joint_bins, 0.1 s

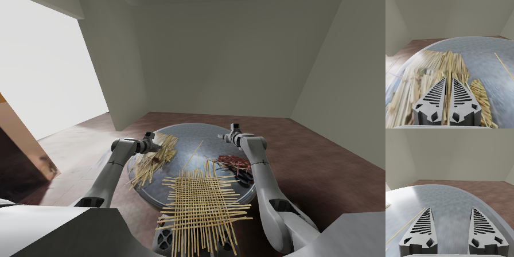R joints -67 -1 1 -102 -1 -55 1, 513 -242 144, 90 -1 -44, -1 -100 1, 119. L joints 68 18 -2 -94 -6 56 -20, 474 287 58, 79 -17 -59, -21 -98 1, 17. Base. Camera -243 25 592, 89 1 -46, 1 -100 1

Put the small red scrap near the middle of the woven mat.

128 128 128 128 128 128 128 252 128 127 129 127 128 128 129 39 128 128 128
